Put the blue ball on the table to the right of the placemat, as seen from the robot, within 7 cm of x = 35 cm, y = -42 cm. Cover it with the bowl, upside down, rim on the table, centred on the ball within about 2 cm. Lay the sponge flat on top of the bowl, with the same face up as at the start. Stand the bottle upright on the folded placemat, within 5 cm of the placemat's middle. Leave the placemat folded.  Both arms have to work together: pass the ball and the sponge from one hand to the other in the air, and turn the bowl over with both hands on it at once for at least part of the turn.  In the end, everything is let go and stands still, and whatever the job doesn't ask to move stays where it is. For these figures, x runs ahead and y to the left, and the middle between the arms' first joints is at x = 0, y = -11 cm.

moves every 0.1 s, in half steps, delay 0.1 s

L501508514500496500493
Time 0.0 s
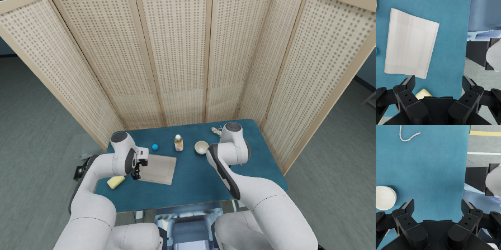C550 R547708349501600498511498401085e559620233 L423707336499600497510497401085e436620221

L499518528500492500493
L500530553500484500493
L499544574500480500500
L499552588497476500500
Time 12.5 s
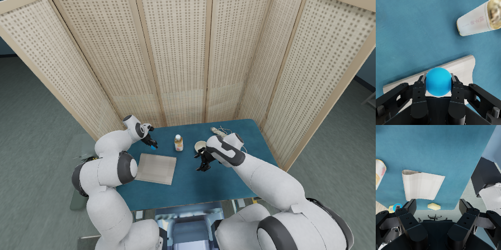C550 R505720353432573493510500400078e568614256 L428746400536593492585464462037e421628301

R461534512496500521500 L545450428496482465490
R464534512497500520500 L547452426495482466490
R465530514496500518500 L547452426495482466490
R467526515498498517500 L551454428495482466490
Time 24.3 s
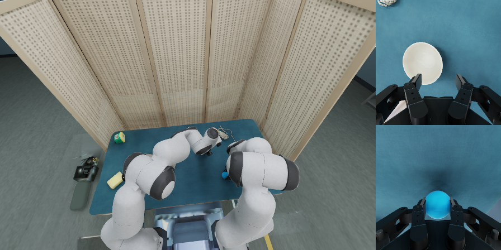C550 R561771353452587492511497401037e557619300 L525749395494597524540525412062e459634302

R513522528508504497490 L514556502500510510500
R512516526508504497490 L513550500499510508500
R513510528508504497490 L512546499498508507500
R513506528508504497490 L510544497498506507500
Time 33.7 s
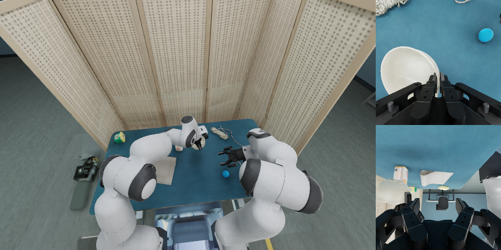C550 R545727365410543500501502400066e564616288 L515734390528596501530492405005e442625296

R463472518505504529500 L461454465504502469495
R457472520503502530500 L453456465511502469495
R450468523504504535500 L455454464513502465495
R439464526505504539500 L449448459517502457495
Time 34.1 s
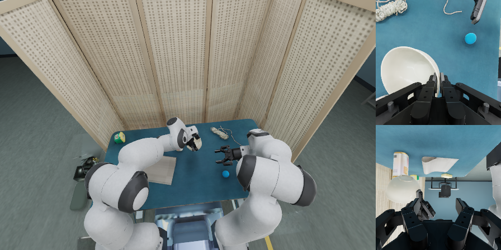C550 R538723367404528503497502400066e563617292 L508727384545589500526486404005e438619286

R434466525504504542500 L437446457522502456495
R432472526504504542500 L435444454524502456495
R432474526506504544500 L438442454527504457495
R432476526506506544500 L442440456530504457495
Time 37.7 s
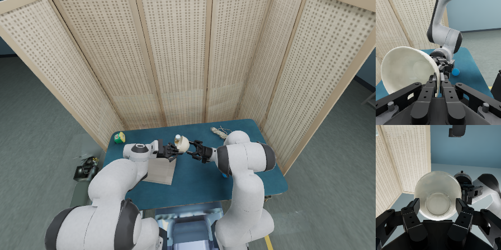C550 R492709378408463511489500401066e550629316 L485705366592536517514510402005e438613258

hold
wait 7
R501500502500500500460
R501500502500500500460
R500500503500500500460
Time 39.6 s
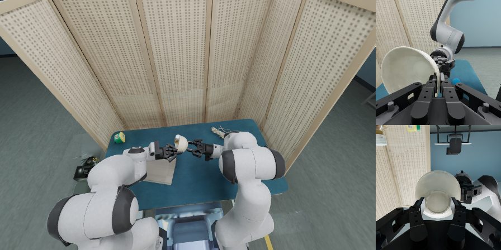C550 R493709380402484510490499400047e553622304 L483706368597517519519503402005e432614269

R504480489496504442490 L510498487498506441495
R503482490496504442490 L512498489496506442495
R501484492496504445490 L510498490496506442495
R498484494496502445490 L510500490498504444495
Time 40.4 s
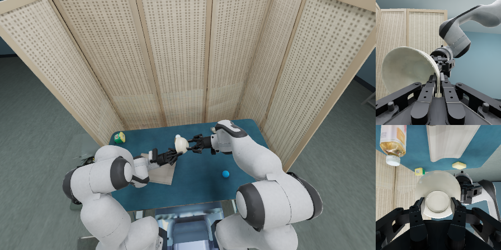C550 R493704379408537511488499401047e558613275 L484707367592466518515489402005e419625296

R498498497 L506496495
R498498497 L507494492
R498498497 L507494492
R498498497 L507494492
R498498497 L507494492
R498498497 L507494492502502499540
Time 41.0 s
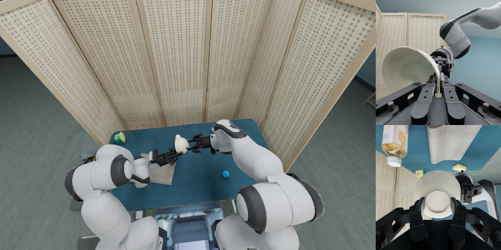C550 R493704379408538511488500401047e559613273 L484707367591463518515488402005e417627299

R498498497 L507494492502502499540
R498498497 L490496490502502499540
R498498497 L469498489502502499540
R512494496 L436500486498500504540
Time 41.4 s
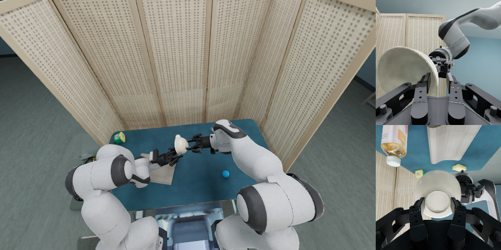C550 R492704379408539511488500401047e559613273 L484706366591462517514489402036e417627299

R528490497 L409504483494498509540
R545490493500498490490 L390506481490496520530
R556490488499496483490 L385504477486494528518
R563492484500496480490 L387500473481494535505
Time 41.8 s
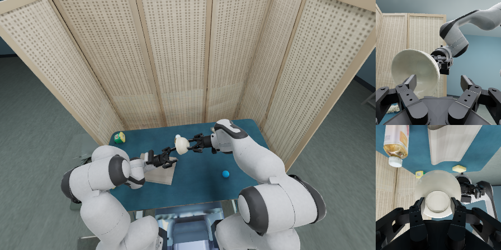C550 R495703379409541510489500401047e560613272 L475709365592466518515489402082e415626297

R568494484501496479490 L393498471479494541500
R568500481500496477490 L399500469478492544500
R569510478500496477490 L400502468477492545500
R567516476499496476490 L400508468477490545500
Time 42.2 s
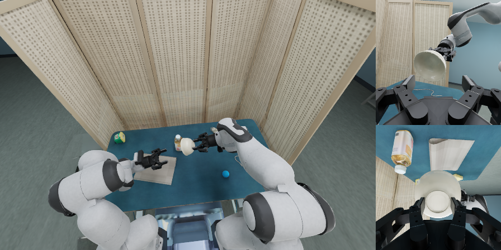C550 R504702377414551509491501400047e562613267 L459710363596482523520484403085e415621288

R566522475499496476490 L397510468477490545500
R564526472499496476490 L396514469478490544500
R564528469499496476490 L396514469477490543500
R563530467499496476490 L397516470477488543500
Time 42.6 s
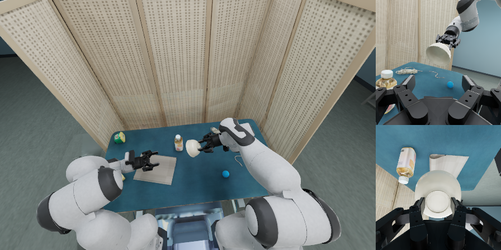C550 R513704376421561507493502400047e563613263 L446713360597503526526480405085e417617278

R562532466499496476490 L395516472477488543500
R562534466499496476490 L395516474479488541500
R561534464499496476490 L393514476479488541500
R561536464501496474490 L392516477479488541500
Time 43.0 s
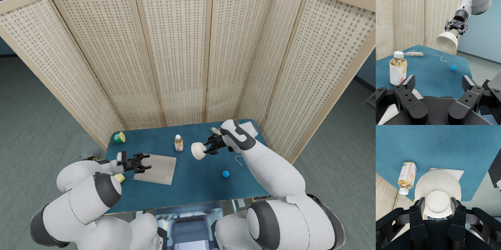C550 R522707373429570506495503400047e563613261 L433717357593523528533478408085e419615272

R558538464499496473490 L390516478477488543500
R557538462499496473490 L389516476477486543500
R555540463498494474490 L387516478479486541500
R557540462498494474490 L389516476479486541500
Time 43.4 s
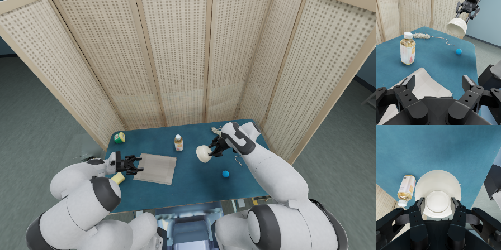C550 R530711371438578505497504400047e563613258 L419722355586543528540476412085e421614268

R558542464498496474490 L389516476479486541500
R556544465498496474490 L389518476479486541500
R555544463498496474490 L387518478480484540500
R554544462498494474490 L387518478480484540500
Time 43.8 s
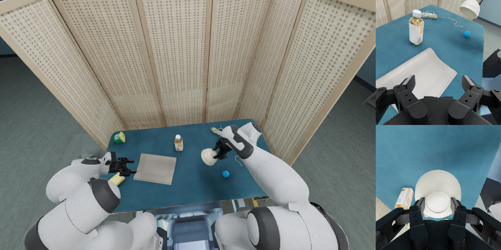C550 R537716368448585503499503400047e562613257 L406727352576560526547477415085e421614266

R554546462499494473490 L388520475480484540500
R554546462499494473490 L388520475481484542500
R554546462498496474490 L389522476481484542500
R554548462498496474490 L389524476481484542500
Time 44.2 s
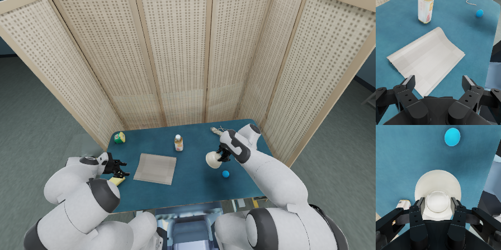C550 R545722366459591503502504400047e561613256 L392733350562575522554479418085e421614266

R554548462498496474490 L389526476480484540500
R552550463498494474490 L390530478480484540500
R551552461498494474490 L389536479480484540500
R549554462498494474490 L390544481482482539500
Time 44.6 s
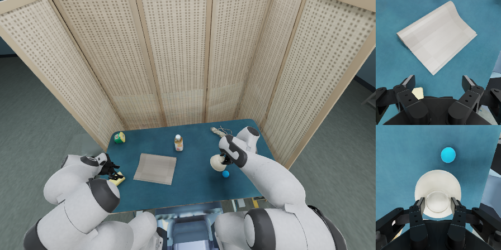C550 R552727363470595502504504400047e560613255 L379737347546587517560484422085e420614267

R548556464497496472490 L391550482482482539500
R546558465497496472490 L395556482482484539500
R545562466497494472490 L398560482482484539500
R534550472495496481490 L423542485487486530500
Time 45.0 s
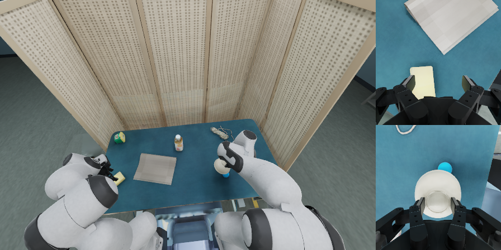C550 R557733361482598503506504400047e558613255 L367745344528595511566489425085e418615270

R531552474494496482490 L434542490489486528500
R530550477494496482490 L440538490491486527500
R531552481493496480490 L441538492491486527500
R525548483492496486490 L455526494494488522500
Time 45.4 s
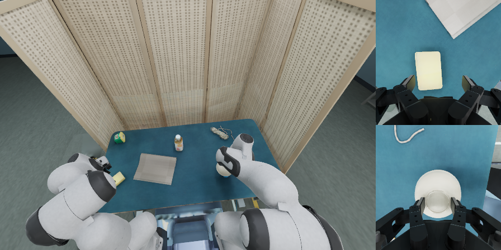C550 R560737359490599504507505400047e557613256 L359753342516599505569492428085e414617274

R521548484492496489490 L465524497495488519500
R519548485492496489490 L470522497496488518500
R519546485492496489490 L472520499498488517500
R518544487492498489490 L474518499499490516500
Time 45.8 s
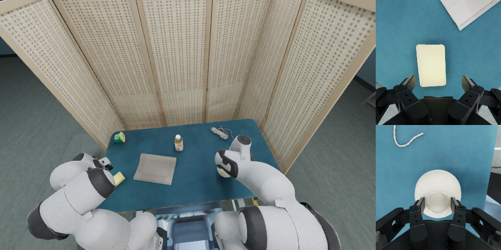C550 R561740358494600504508504400047e557613257 L357757342510600501570494429085e412618277

R518542487491498492490 L473516498499490516500
R516542488491498492490 L472514496499490516500
R518542487491496492490 L472514496499490516500
R516542485491496492490 L472512496499490516500
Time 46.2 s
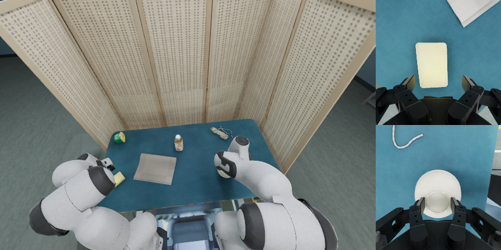C550 R562742358497600503508504400047e556613259 L356761342506600500570495429085e411619279

R515538486492498493490 L473506498500490513500
R515534486494498495490 L473500498501490512500
R515530486494498495490 L473496498502490509500
R515528486492498496490 L473492498504490509500
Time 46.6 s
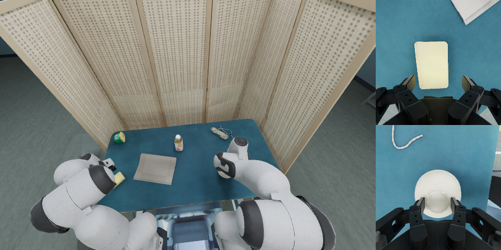C550 R562744358498600504508504400047e556613261 L356763342504600498571496429085e410620281

R513526485492498496490 L473492498503490508500
R513526485492498496490 L473492498503490508500
R513524488492498496490 L478494497503492508500
R508518491495498496490 L486494498502494506500
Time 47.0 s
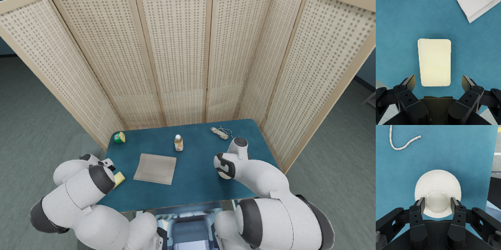C550 R563746357499600502509502400047e556613262 L354763342502600499573498431085e410620281

R503510498 L496496501
hold
R500496503 L504498499
R501494504 L503498498
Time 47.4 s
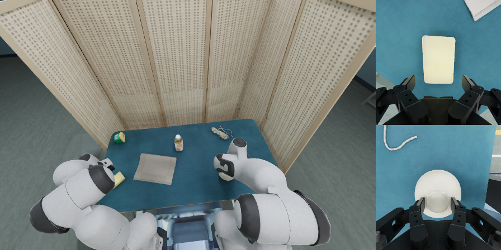C550 R564748356500600500510500400047e555613265 L352762342500600500574500433085e410620281

R501494504 L502498496
R500494503 L500498497
R500494503
R500494503
R501494502
R500496500
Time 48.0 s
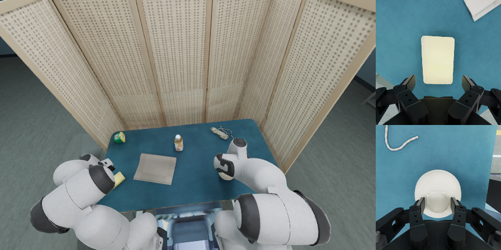C550 R564748357500600500510500400047e555613265 L353763342500600500574500433085e410620281

hold
hold
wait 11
R500512500 L499512498
R500528500 L497524500
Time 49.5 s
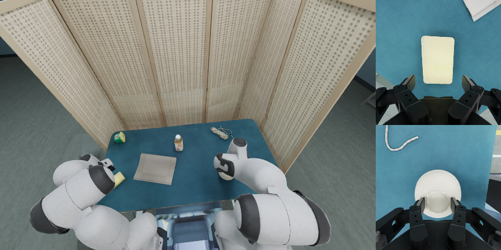C550 R564748357500600500510500400047e555613265 L353762342500600500574500433085e410619280

R500550500 L496540501
R500566500 L495552504
R500576500 L492558506
R501566502 L490554507
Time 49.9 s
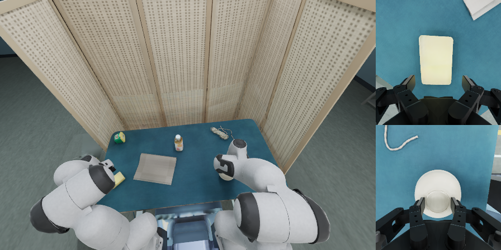C550 R564750356501600501510501400047e555613266 L353764341499600500574501433085e409620281

R500562503 L490552510
R501554504 L488546511
R500550507 L490542513
R502548506 L488540514
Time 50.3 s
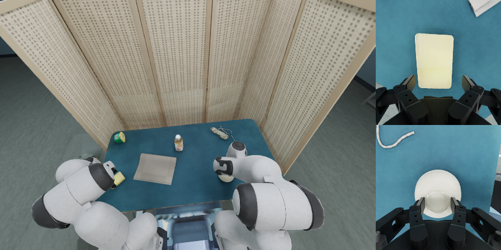C550 R564756356500600500510500400047e556613272 L353769340499600500574500433085e407622284

R502548506 L488540514
R501548504 L488540514500498497500
R501546504 L487540515
R501542504 L488538517
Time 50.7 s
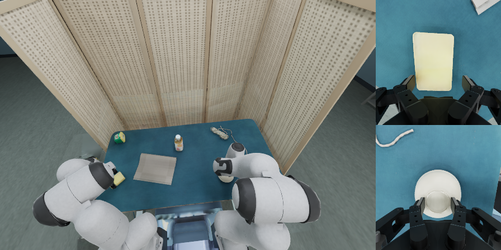C550 R564759356500600500510500400047e556613276 L353771340499600499574500433085e406622285

R501536504 L487534520
R501530504 L487530520
R502526506 L489526518
R502526506 L489524518
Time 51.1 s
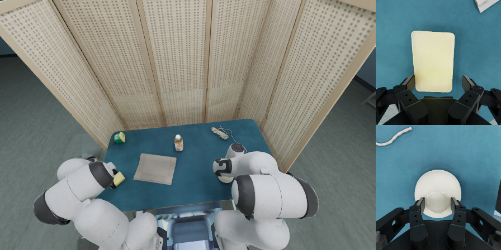C550 R564761356500600500510500400047e557613279 L353772340499600499574500433085e405623286

R501524504 L489524518
R501520502 L491524517
R501512502 L492524516
R501506502 L497520512
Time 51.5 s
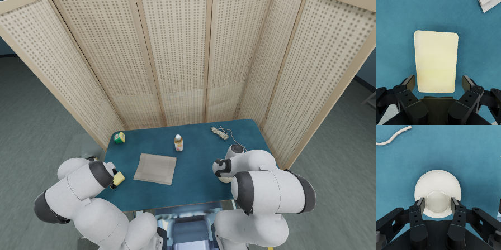C550 R564763356500600501510501400047e557614281 L352773341499600499575500434085e404624287

R501506502 L499514508
R501506502 L500504503
R501508502 L500496500
R501508502 L500492497
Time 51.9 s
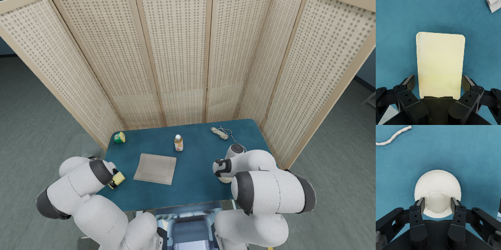C550 R564763356500600501510501400047e557614281 L352777342500600499575499433085e402626290

R501506502 L502490496
R501508502 L503492498
R501508502 L503492498
R501508502 L503492498
R501506502 L503492498
R501506502 L503492498
R501508502 L503492498
R501508502 L505494496
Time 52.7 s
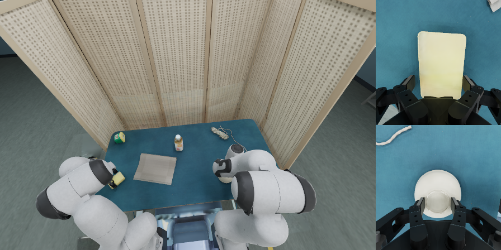C550 R564763356500600501510501400047e557614281 L351776343500600500575500433085e402626290

R501506502 L506496495
R501508502 L506498495
R501508502 L506500495
R501508502 L505500496
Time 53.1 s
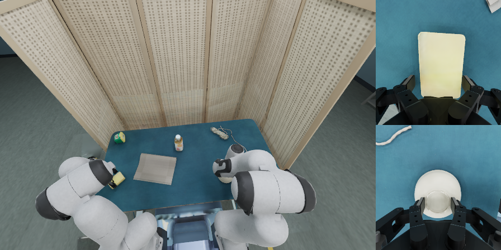C550 R564763356500600501510501400047e557614281 L351775342500600500575500433085e403626289

R501508502
R501508502
R501508502
R501508502
R501506502498500501538 L500500500500500500460
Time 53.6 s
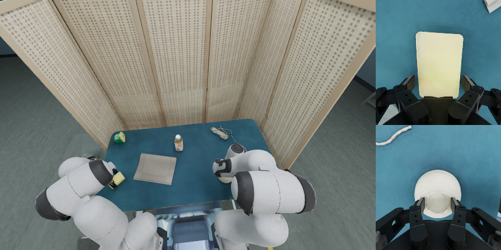C550 R564763356500600501510501400047e557614281 L352775342500600500575500433085e403626289

R501506502498500501538 L500500500500500500460
R501506502498500501538 L500500500500500500460
R500506503498500501531 L500498500500500500460
R498478504500500503518 L500500500500500500460
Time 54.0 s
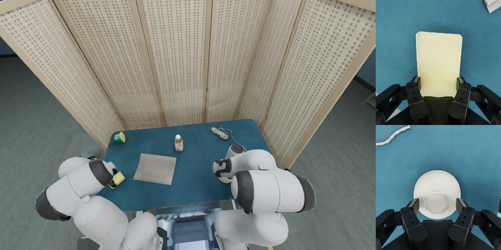C550 R564764356500600500509500400074e557614282 L352775342500600500575500433057e403625289

R496452505500500503505 L500500500500500500460
R482420503498498517500 L502472499500502500460
R466394498499498531500 L503446500
R451390495499498536500 L518422501500508500490
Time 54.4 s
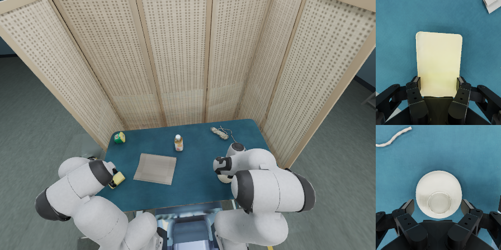C550 R564761357498600498508498400085e557614281 L352774342500600500575500433057e404625288

R440400490502496536500 L534408502498512501490
R432416484503496533500 L547404499498514501490
R444442482502496526500 L540430497500512503490
R439450483502496526500 L548442496498512504490
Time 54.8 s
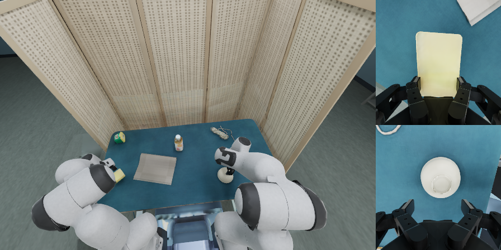C550 R558751358484599497507498400085e558613272 L356762344502600500572499430057e410620281

R432452484502496529500 L556450495498514504490
R436454486502494529500 L551462494497512502490
R428450487501494532500 L559460498498514504490
R420448488502494536500 L564458499498514504490
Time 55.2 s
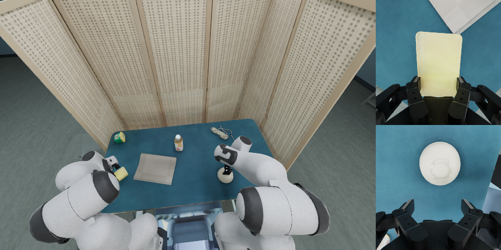C550 R552748358475597496507497400085e558613269 L365755344502600501567499426057e417616274

R413446488503496538500 L573458500496514505490
R412446489503496538500 L577456499498514507490
R413448488505496536500 L578458501498512507490
R416450489504494535500 L580460499499512506490
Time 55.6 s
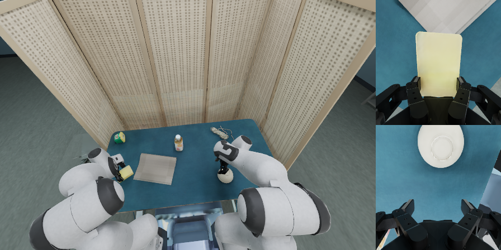C550 R542745358462592495507497400085e559613269 L376750345503600500561499420057e424614267

R422450487504494535500 L580462499499512506490
R425452487505494534500 L581464501499512506490
R430454490504496532500 L582466503499510506490
R433456491506496531500 L584468504501510504490
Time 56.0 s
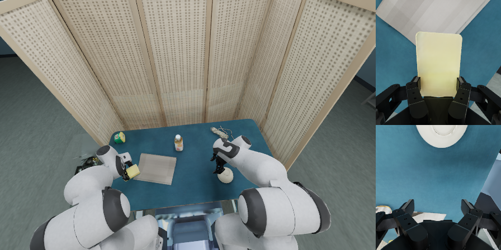C550 R534742357451587494507497400085e559613269 L389745346502600500554499416057e430613260

R436456491505496529500 L585470506501510504490
R437458490505494529500 L586470505500510503490
R441460492505494526500 L588472506501508502490
R444460492505494526500 L589472508501508502490
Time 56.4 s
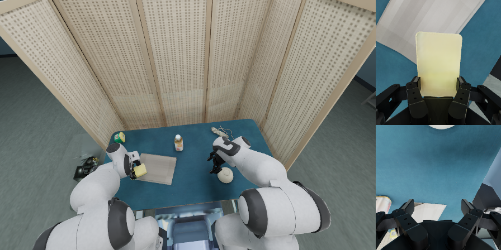C550 R527740357444582493507497400085e559613269 L402741346501600499547499412057e434613254

R445462494507496525500 L589472508501508502490
R448464494505496524500 L589474508501510502490
R451466495505496524500 L590474509501510502490
R452466494505494524500 L590476509501508502490
